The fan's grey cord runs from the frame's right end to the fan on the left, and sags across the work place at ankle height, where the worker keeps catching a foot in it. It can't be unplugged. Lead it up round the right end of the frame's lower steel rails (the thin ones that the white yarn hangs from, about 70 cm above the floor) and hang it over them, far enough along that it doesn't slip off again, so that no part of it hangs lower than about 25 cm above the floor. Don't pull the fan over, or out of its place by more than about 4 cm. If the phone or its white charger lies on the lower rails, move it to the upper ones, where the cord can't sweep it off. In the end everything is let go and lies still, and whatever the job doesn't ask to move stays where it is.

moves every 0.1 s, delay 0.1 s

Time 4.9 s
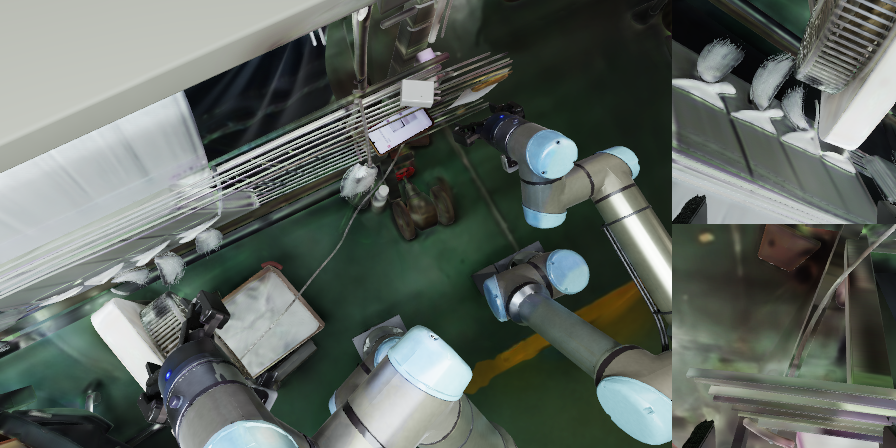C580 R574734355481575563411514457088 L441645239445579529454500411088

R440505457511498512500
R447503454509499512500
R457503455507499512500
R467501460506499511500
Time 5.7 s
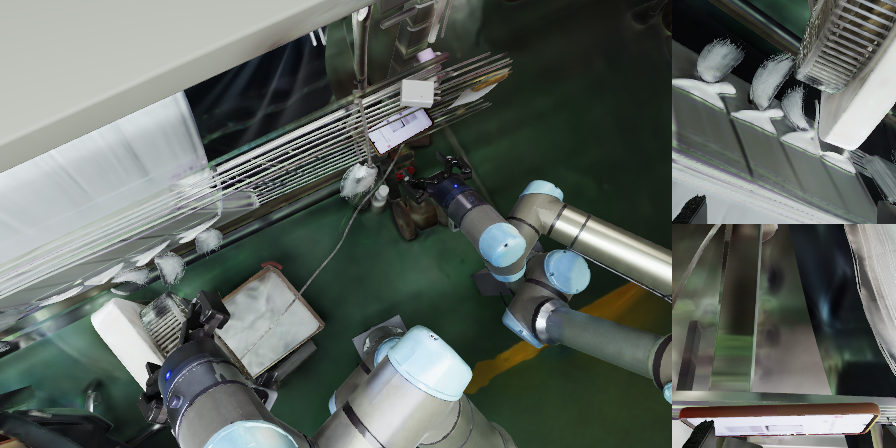C580 R548735330463557573411500455088 L441645239445579529454500411088

hold
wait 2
R493500509
R478499533498500498500
R462500563496500497500
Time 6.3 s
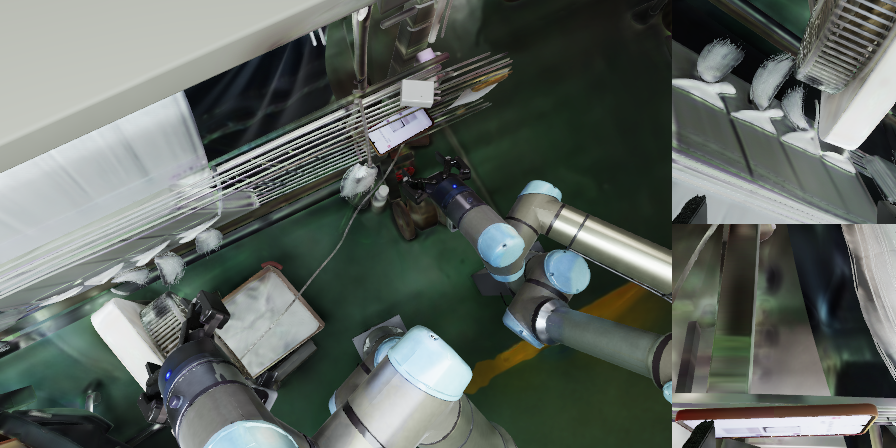C580 R545735334463558573411500455088 L441645239445579529454500411088

R456504585494500497500
R462509586495500498500
R475509565496500498500
R489505531
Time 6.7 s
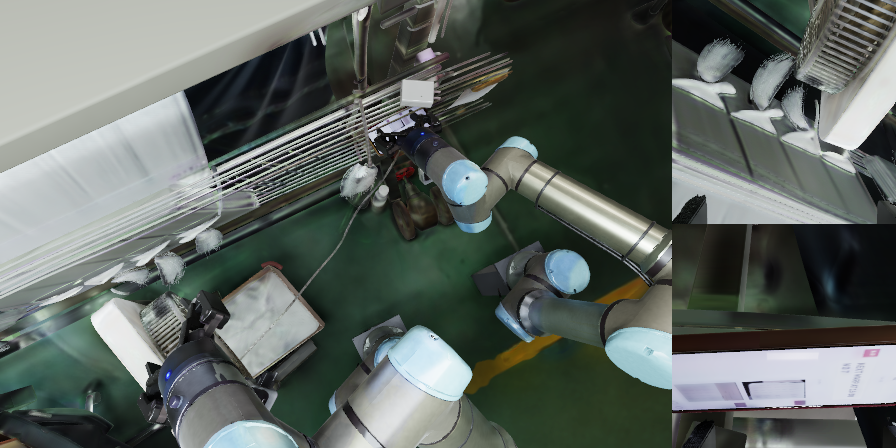C580 R531738363466564569411500455088 L441645239445579529454500411088

R497501508
hold
hold
hold
R497502505500500500482
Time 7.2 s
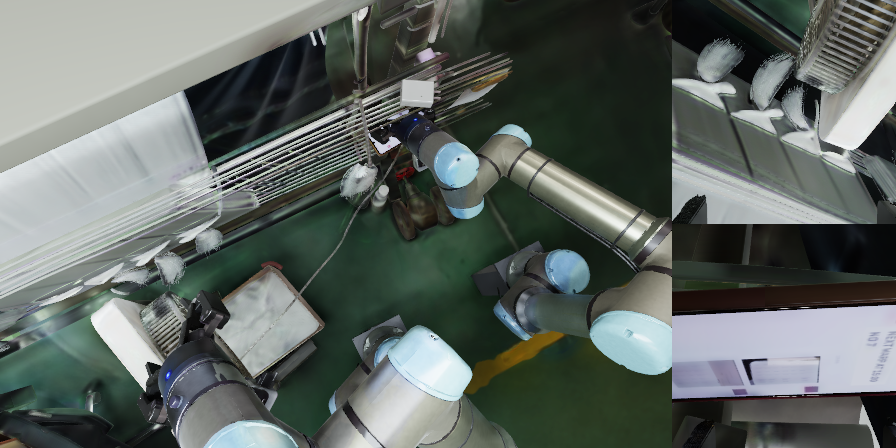C580 R530738365466565568411500455088 L441645239445579529454500411088

R495505509500500500482
R496505508500500500483
R497506507
R497506507
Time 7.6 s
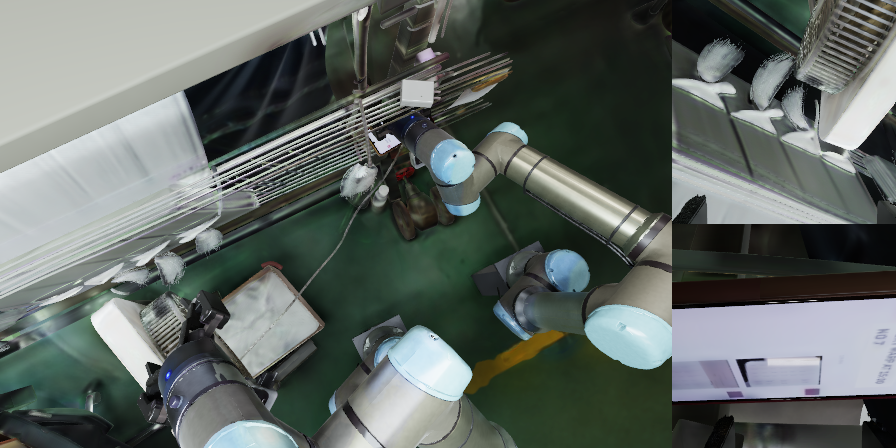C580 R529740367466565568411500455070 L441645239445579529454500411088

R496507508
R497506506
R498508505
R499507503
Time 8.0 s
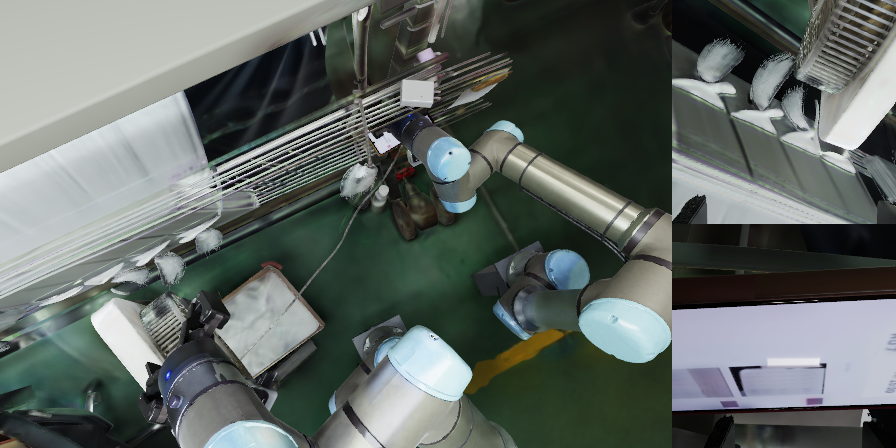C580 R528742369466564568411500455070 L441645239445579529454500411088

R501505499
R503502495
R503501495
R503500495
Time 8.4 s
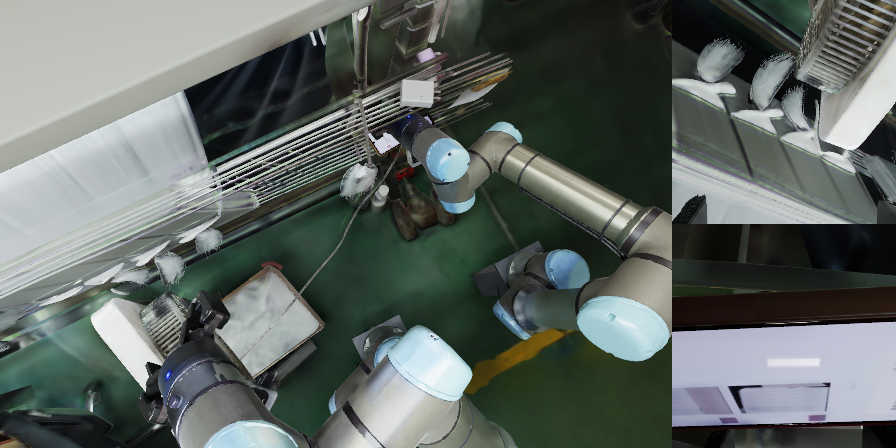C580 R528744369466565568411500455070 L441645239445579529454500411088

R502500495
R503500494
R503500495
R503500495
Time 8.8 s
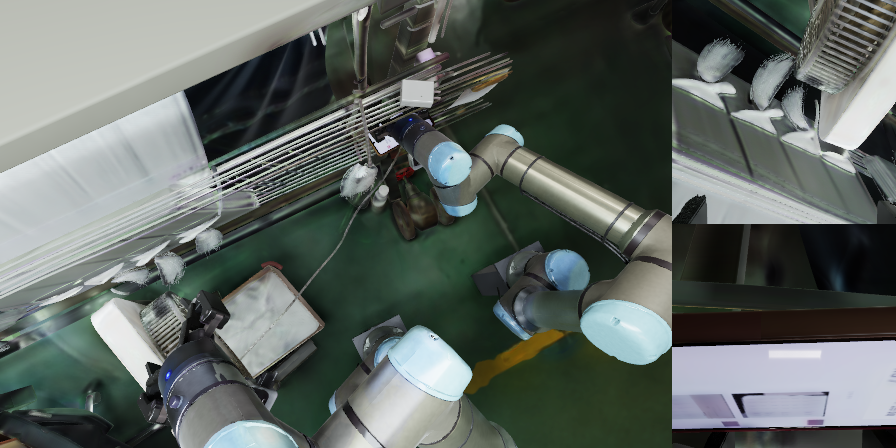C580 R529743367466564568411500455070 L441645239445579529454500411088

R502500495
R502501496
R502501497
R502501497
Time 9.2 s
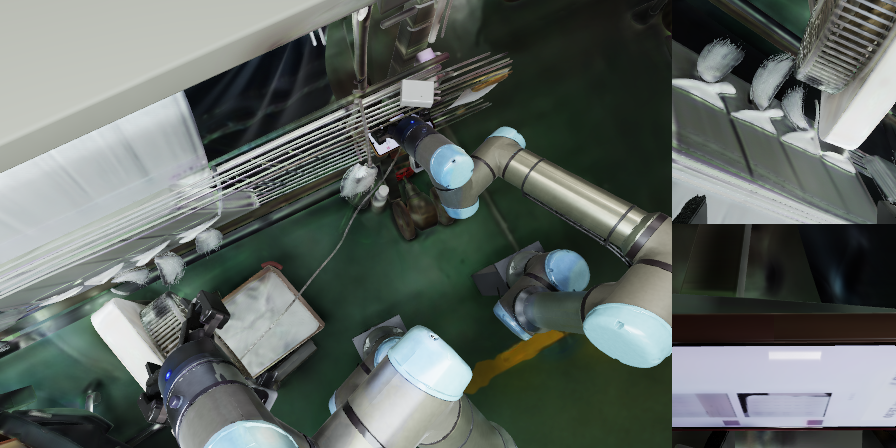C580 R530743366466564568411500455070 L441645239445579529454500411088

R502501497
R501501497
R501502497
R502502496
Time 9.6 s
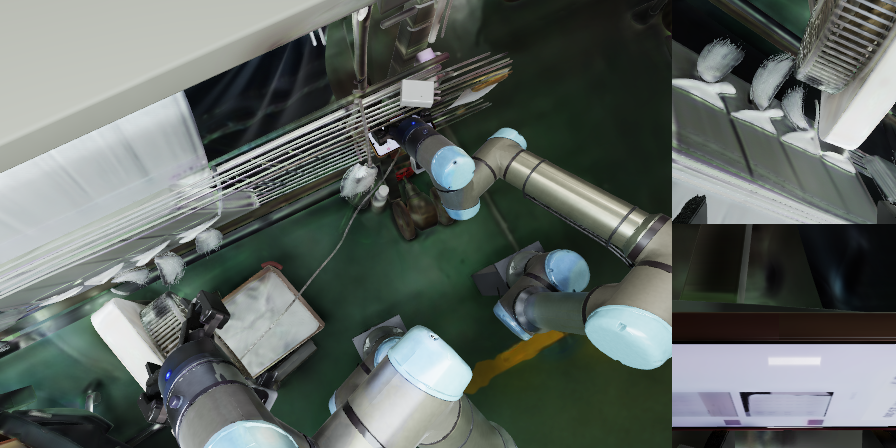C580 R530743365466564569411500455070 L441645239445579529454500411088

R502502496
R502502496
R501502497
R502502496
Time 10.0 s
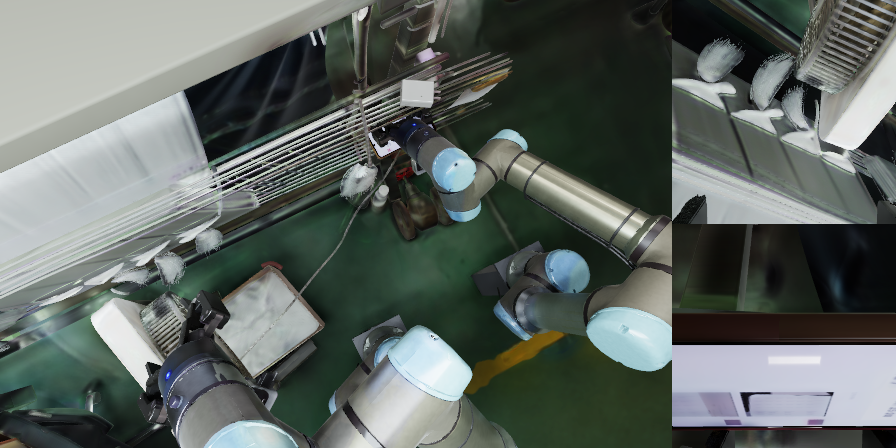C580 R531743364466564569411500455070 L441645239445579529454500411088

R502502496
R502502496
R501502497
R501502498
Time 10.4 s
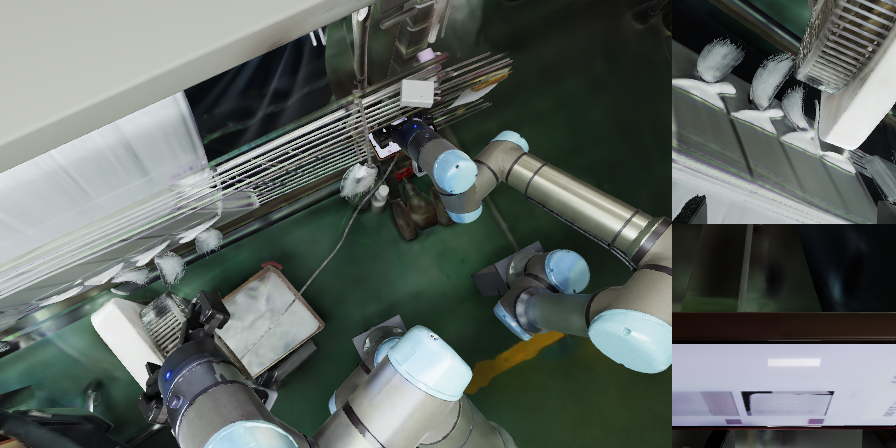C580 R531743363466564569411500455070 L441645239445579529454500411088

R500503499
R500502499
R500502499
R500502499
R500502499
R500502499
R500502499
R500502499
R500502499
R500502499
R500502499
R500502499
R502502497
R503502494
R502498495
R500494498
R501489497500500501500
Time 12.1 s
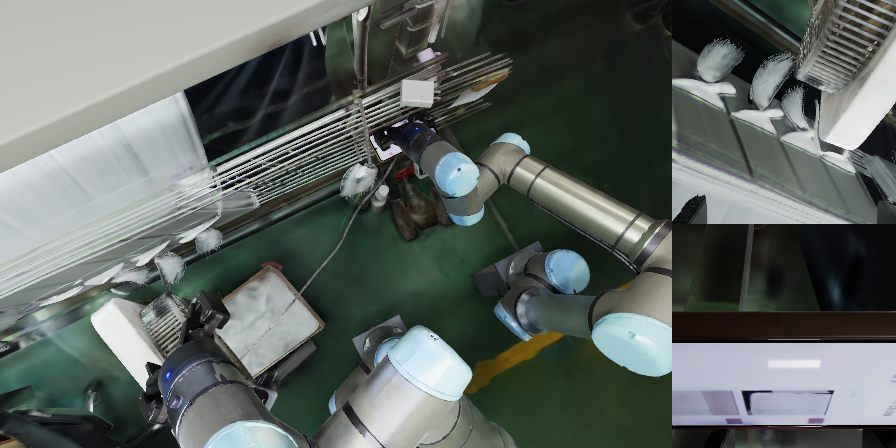C580 R532743362466565568411500455070 L441645239445579529454500411088

R503485494501501502500
R505485491502501503500
R506487491501501502500
R506489490502501503500
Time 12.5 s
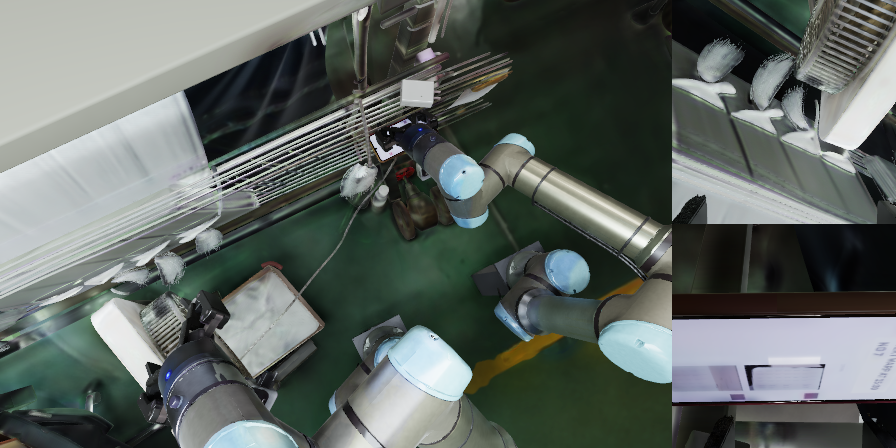C580 R533738359465563569410499456070 L441645239445579529454500411088

R507492488501502503500
R507494486502502504500
R508494486501502503500
R508495486501503506500
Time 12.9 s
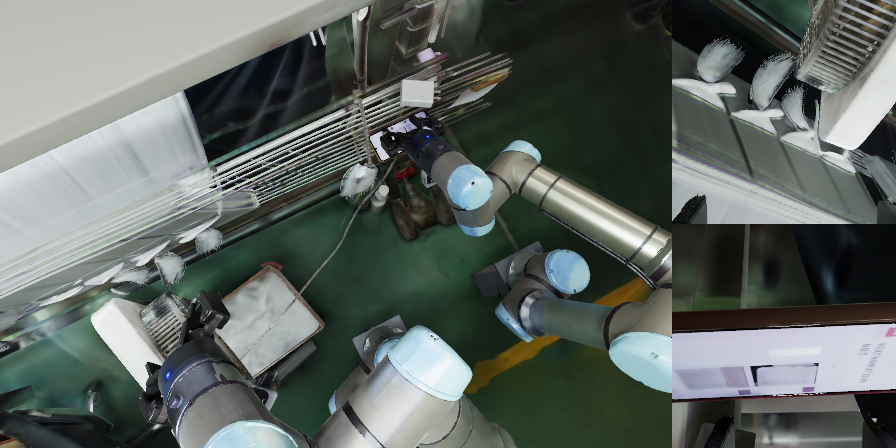C580 R536736355464560571409496458070 L441645239445579529454500411088

R508496487501505509500
R508496487501506512500
R507496489500505509500
R507497489500506511500
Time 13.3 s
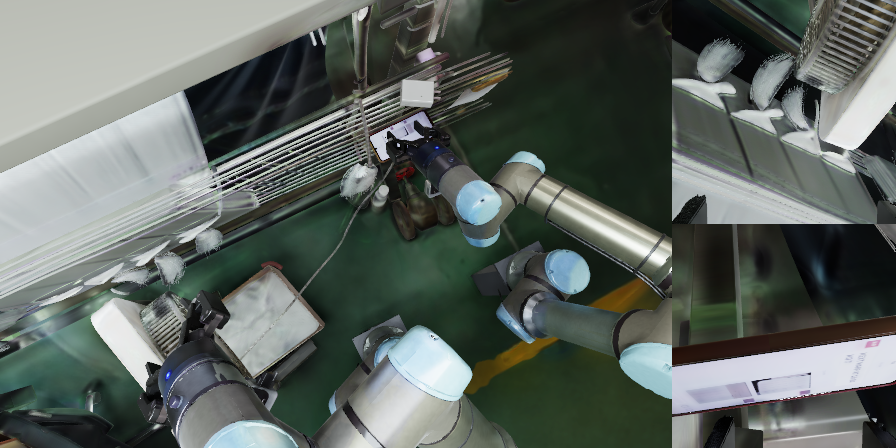C580 R539734350462556574408485464070 L441645239445579529454500411088

R507497488500507513500
R507498488500507513500
R507497488499507513500
R508497488499508514500
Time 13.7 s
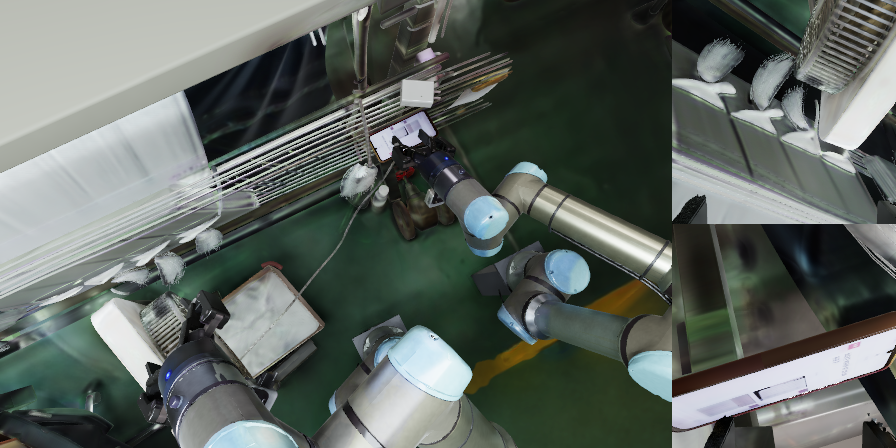C580 R541734346460550577409471472070 L441645239445579529454500411088

R507497489499508513500
R507498489500507515500
R507500489499508517500
R507502489499508521500
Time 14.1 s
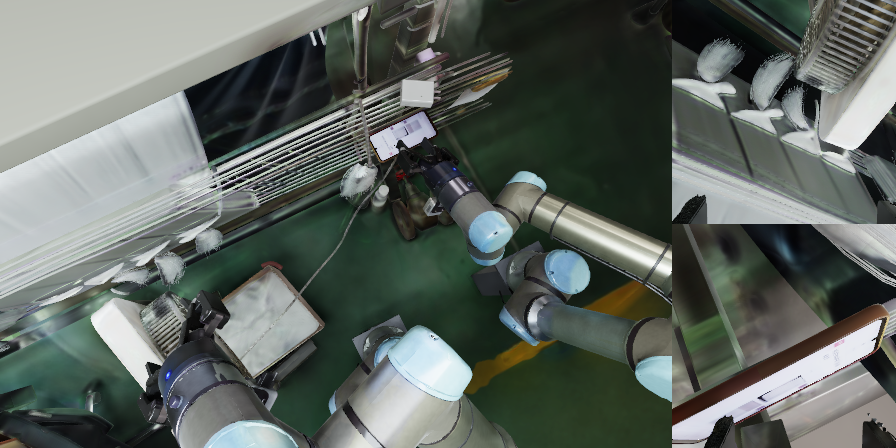C580 R544733341459543580414453481070 L441645239445579529454500411088

R506502490498507521500
R505504492498506521500
R505504492498507521500
R505505492498507521500
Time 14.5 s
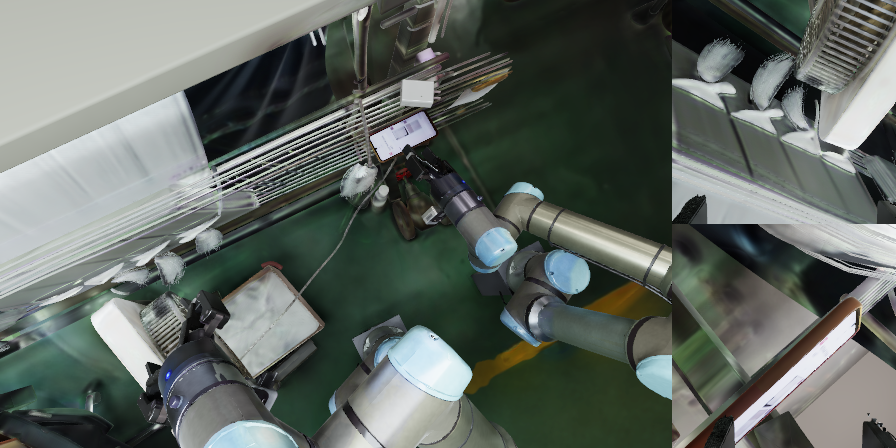C580 R546734338456534583428431490070 L441645239445579529454500411088

R505504491498507521500
R505505492498507521500
R504505493499507520500
R503504496499504513500
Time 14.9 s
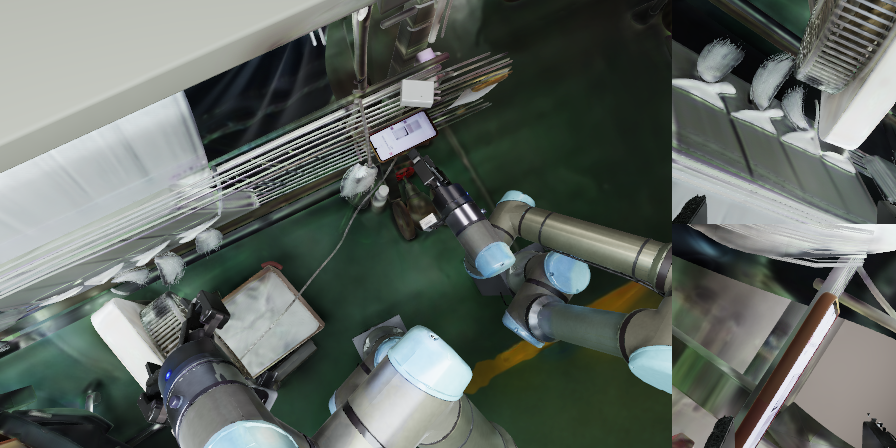C580 R548736335456524587449414497070 L441645239445579529454500411088

R502504498500502512500
R502505499500502513500
R502507498500502514500
R501506499499502512500
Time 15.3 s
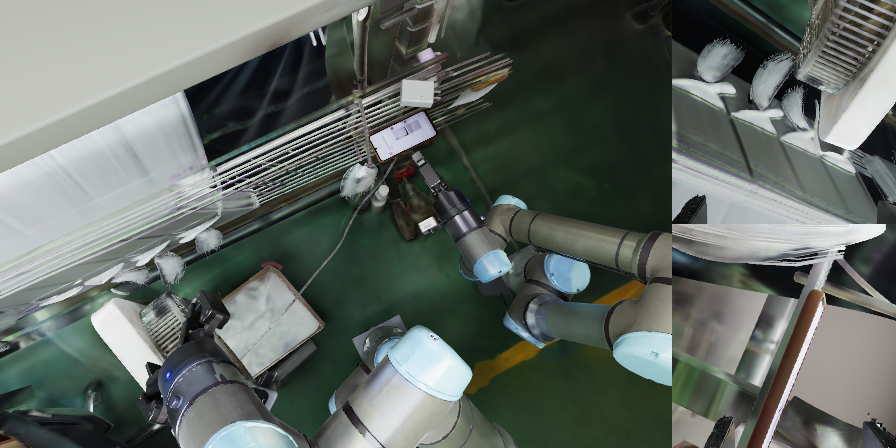C580 R548738334455517588463407499070 L441645239445579529454500411088

R500505499500501510500
R500505500500501510500
R501505500500501509500
R501504500500501508500
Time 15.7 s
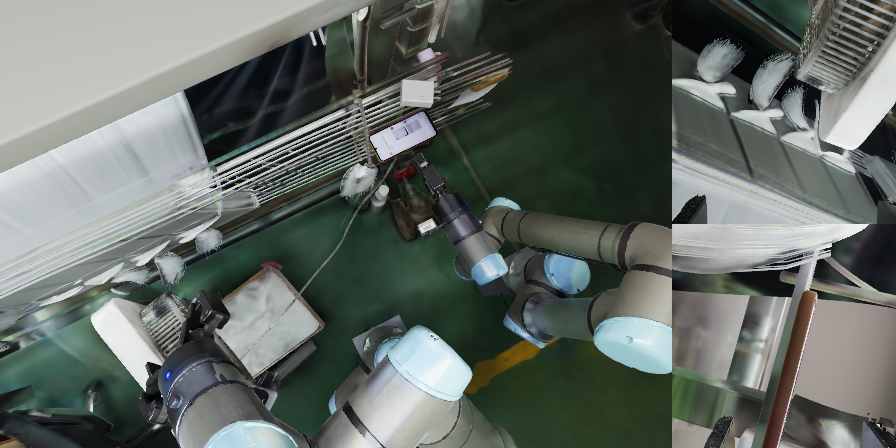C580 R548740334454511588476403499070 L441645239445579529454500411088

R500504500500501507500
R500503500500500506500
R500503500500500506500
R501503500500500505500
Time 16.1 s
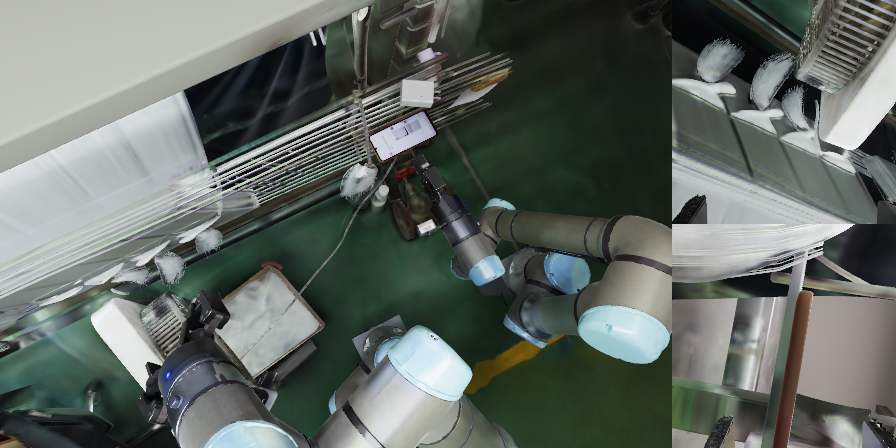C580 R548741334454507588484401500070 L441645239445579529454500411088

R501503500500501505500
R501503500500501505500
R500502500500501505500
R500502500500500505500
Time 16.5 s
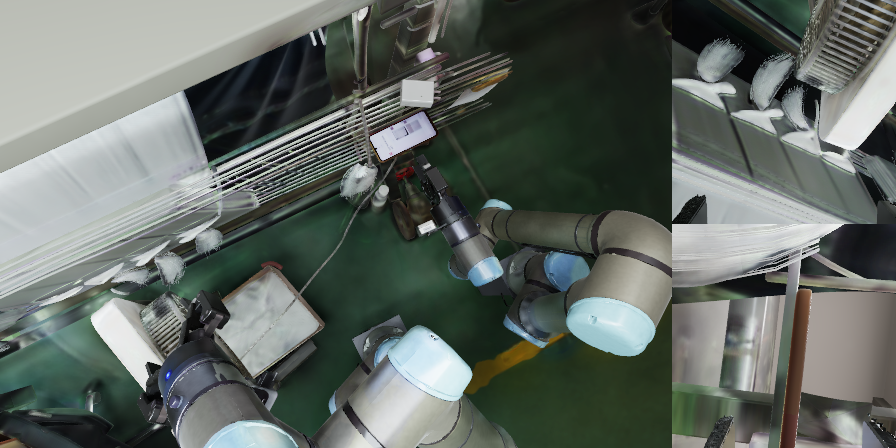C580 R549742334455505589490401500070 L441645239445579529454500411088

R500501500500500504500
R500502500500500504500
R500502501500501505500
R500502500500501505500
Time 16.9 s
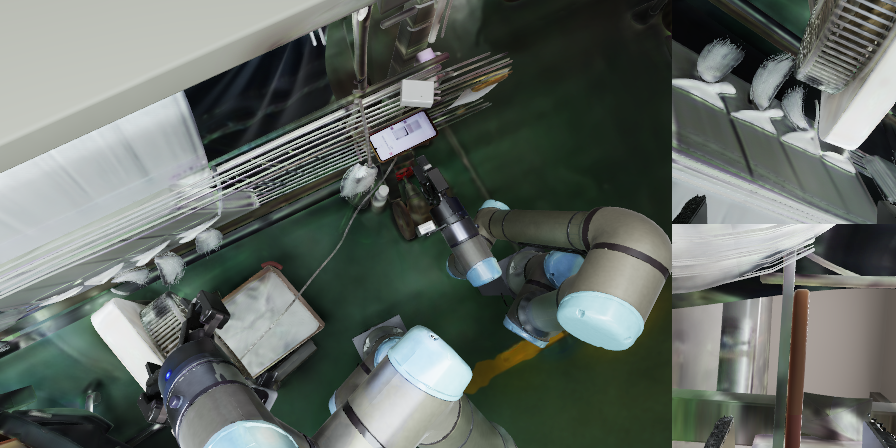C580 R549743334455502589495400500070 L441645239445579529454500411088

R500502500500501505500
R500501500500500503500
hold
hold
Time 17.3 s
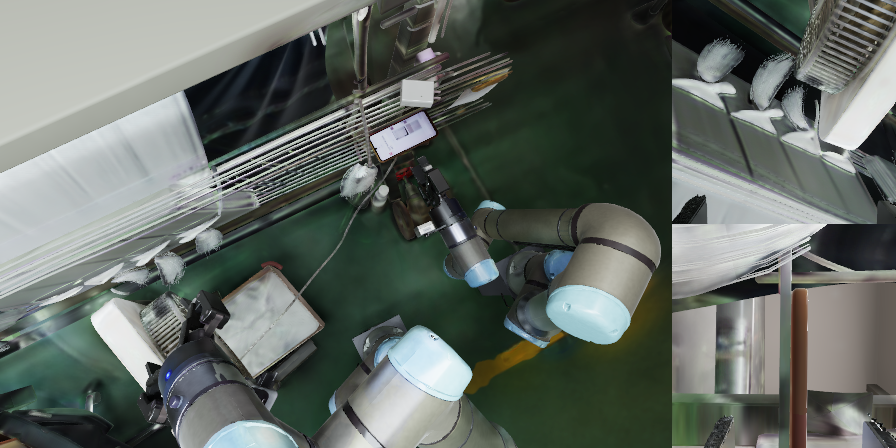C580 R548744334455501589499400500070 L441645239445579529454500411088

hold
hold
R498499504500500501461
R496499508500500501461
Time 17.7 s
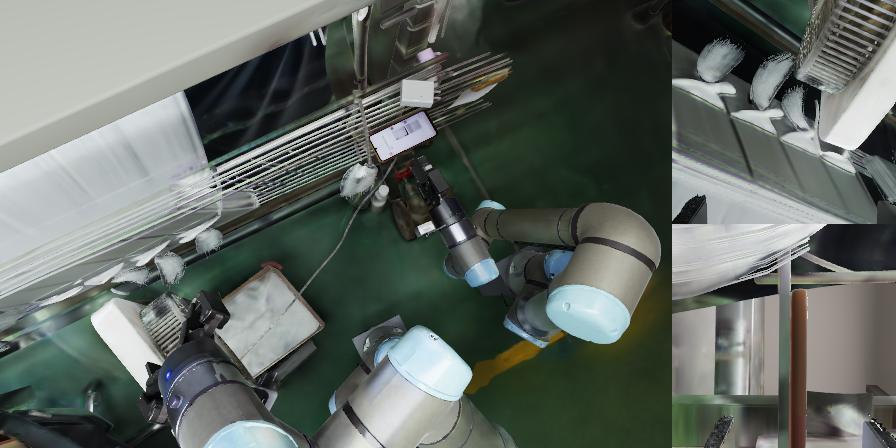C580 R548744334455500589500400500070 L441645239445579529454500411088

R495499511500500500461
R495500510500500500477
R495500509500500500493
R495500507
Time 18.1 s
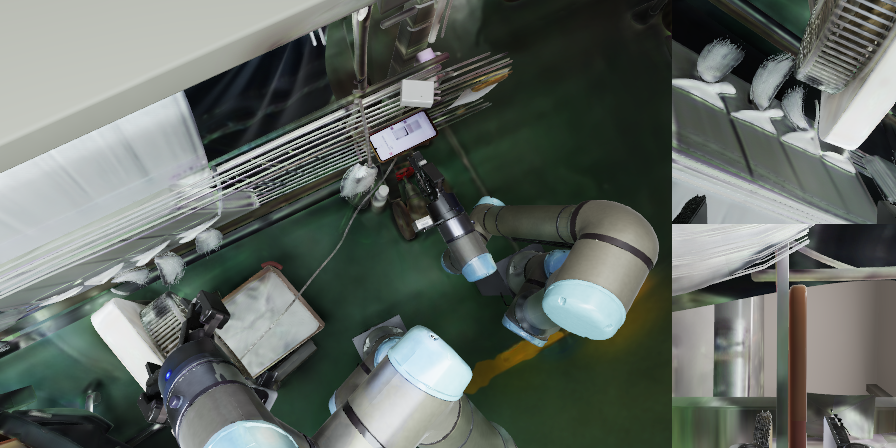C580 R547743338455500589500400500031 L441645239445579529454500411088

R497499506
R497500506
R497500506
R497500506
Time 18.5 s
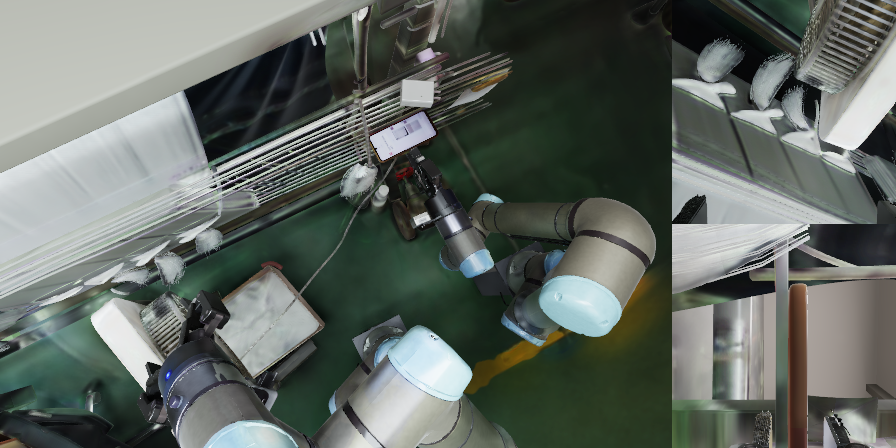C580 R546743340455500589500400500031 L441645239445579529454500411088

R497500505
R497499505
R497499504
R498500504
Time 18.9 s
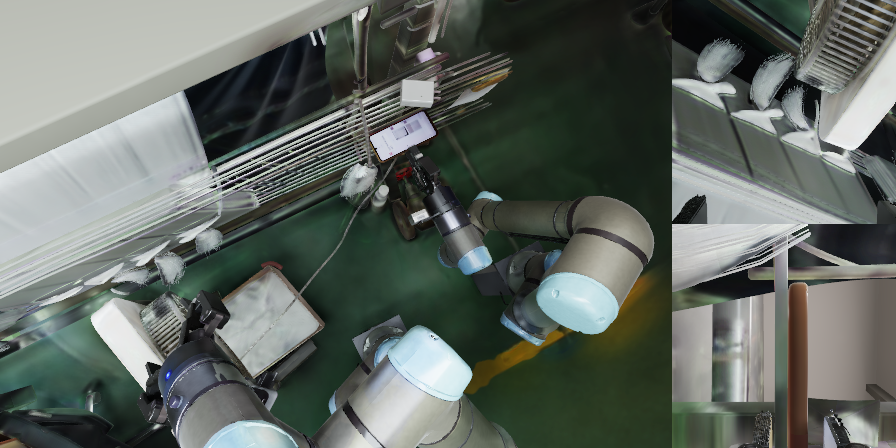C580 R545743341455500589500400500031 L441645239445579529454500411088

R498500503
R498500503
R498499503
R498500503
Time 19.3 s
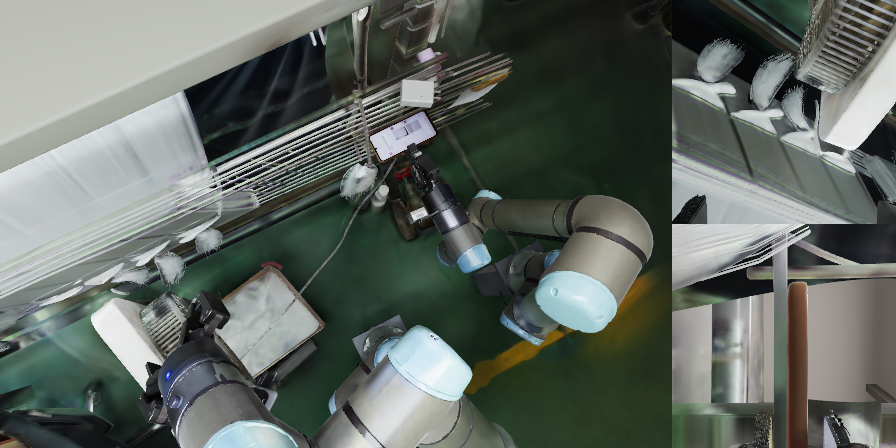C580 R544743342455500589500400500031 L441645239445579529454500411088

R498500503
R498500503
R498500503
R498500503
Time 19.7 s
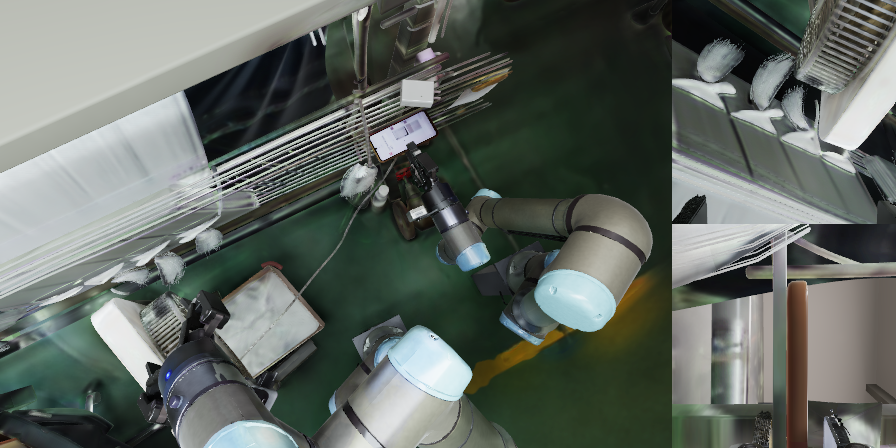C580 R544743343455500589500400500031 L441645239445579529454500411088

R498500503
R498500503
R498500503
hold
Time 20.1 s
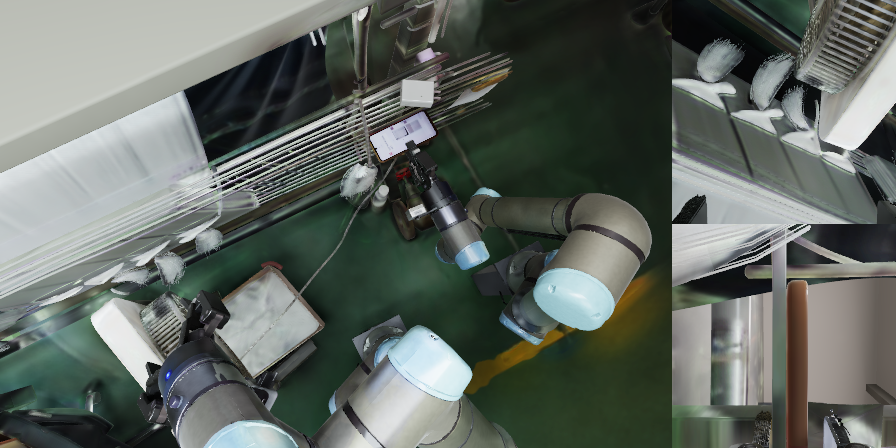C580 R543743344455500589500400500031 L441645239445579529454500411088

hold
hold
hold
R500500500500500500470
R500500500500500500470
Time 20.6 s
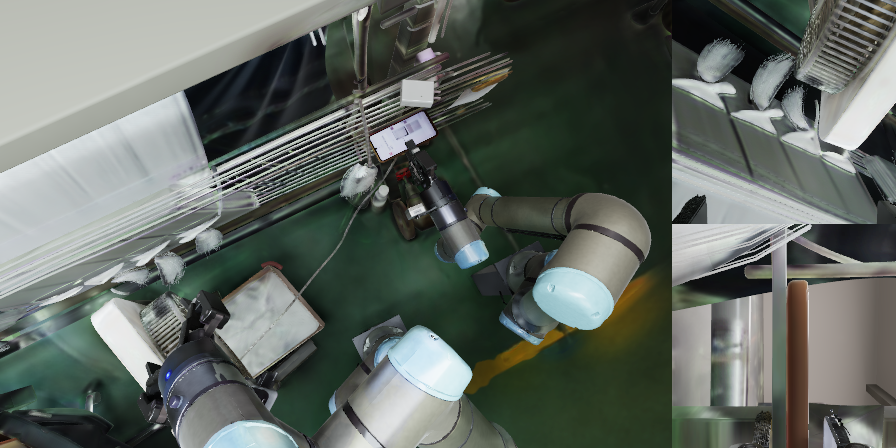C580 R543743344455500589500400500030 L441645239445579529454500411088

R500500500500500500470
R500500500500500500486
R500500500500500500489
R500500500500500500489
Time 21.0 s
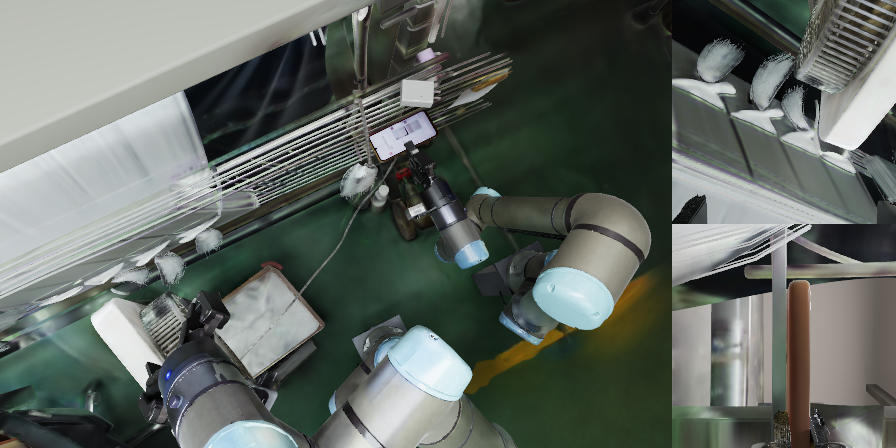C580 R543743344455500589500400500012 L441645239445579529454500411088

R500500500500500500489
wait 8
R502495497
R504490495499500499490
R506486492
R505485492498500499490
R506488490497500499490
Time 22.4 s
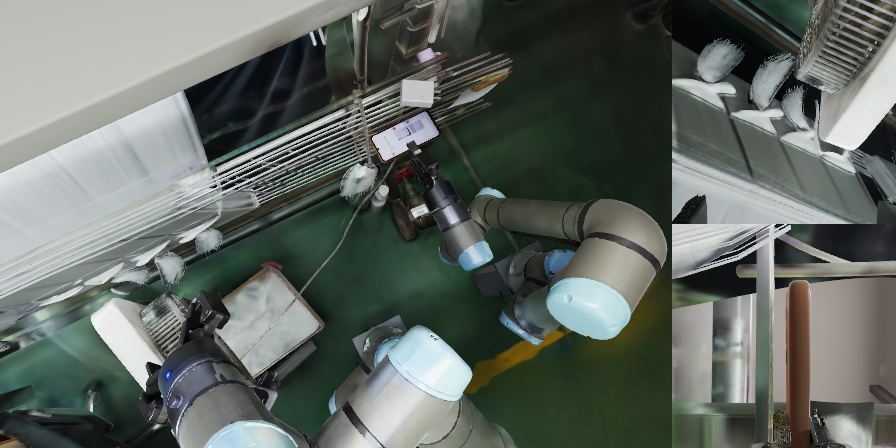C580 R545739343455502589499400502012 L441645239445579529454500411088

R507489489496500498490
R508491488496500498490
R508490488496500498490
R508490488495500498490
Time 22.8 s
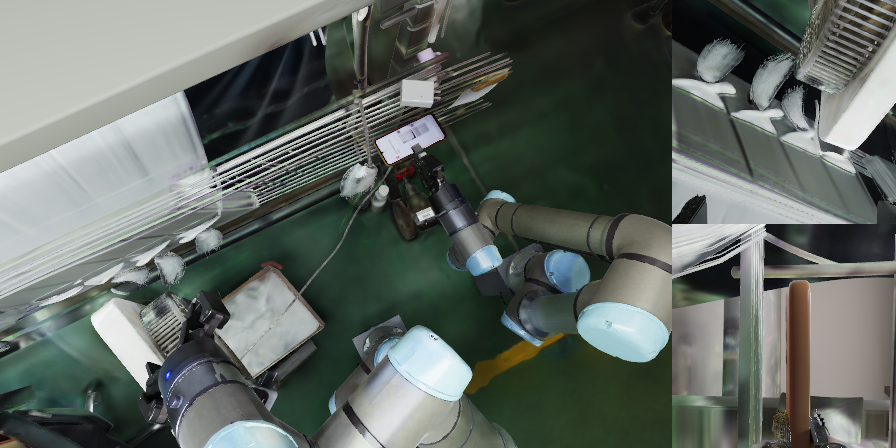C580 R547736339455508589496400507012 L441645239445579529454500411088

R508491487495500498490
R508491487495500498490
R508492487495500498490
R508491488494500497490
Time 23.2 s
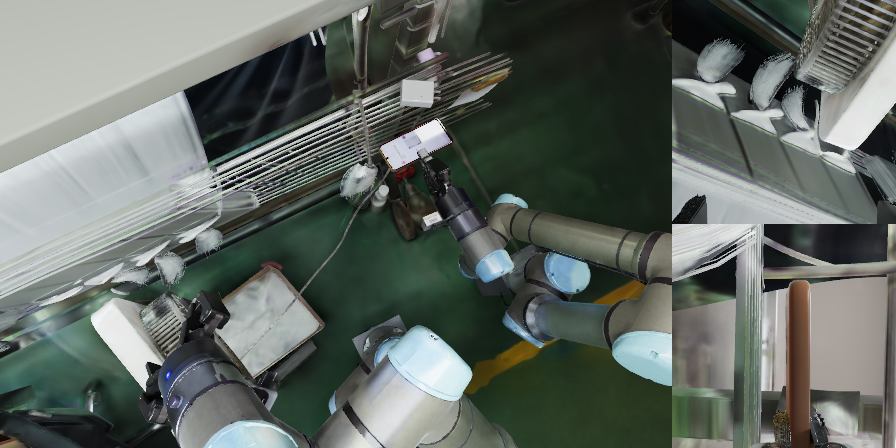C580 R550733334456515588493401514012 L441645239445579529454500411088

R507492488494500497490
R506492488494500497490
R505492489495500498490
R505493491495500498490
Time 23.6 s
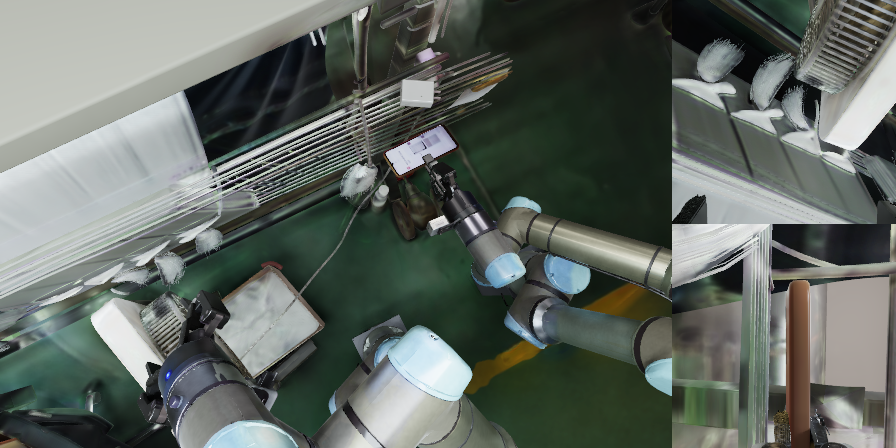C580 R552731330456524587489403522012 L441645239445579529454500411088

R505493492496500498490
R504494492496500499490
R503494492497500499490
R503495494497500499490
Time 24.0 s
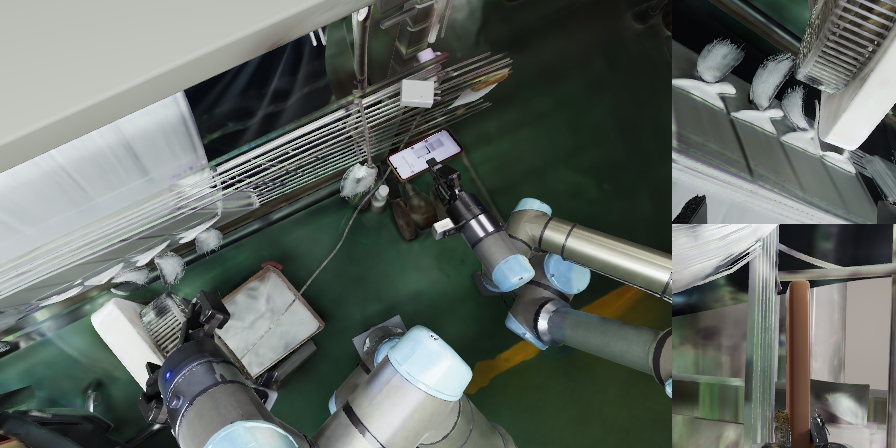C580 R554729327457530585486405527012 L441645239445579529454500411088

R503495495497500499490
R503495495
R503496495498500499490
R502496495
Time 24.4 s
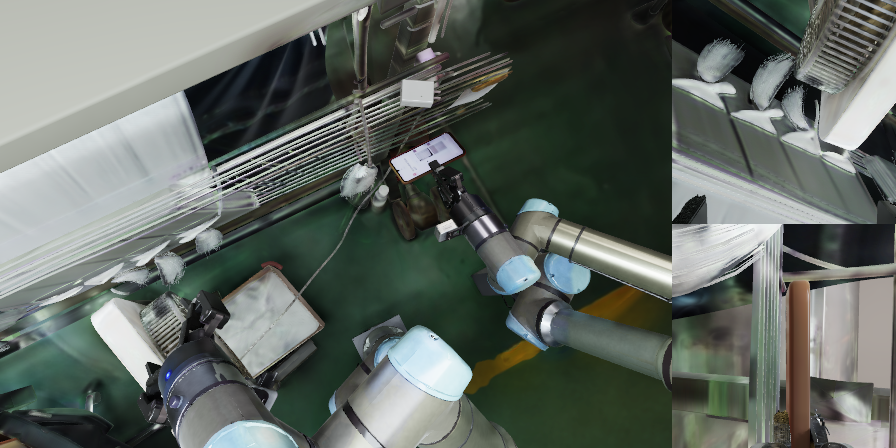C580 R555728326458534584485406530012 L441645239445579529454500411088

R502496496498500499490
R501497497
R502497497498500500490
R501497498
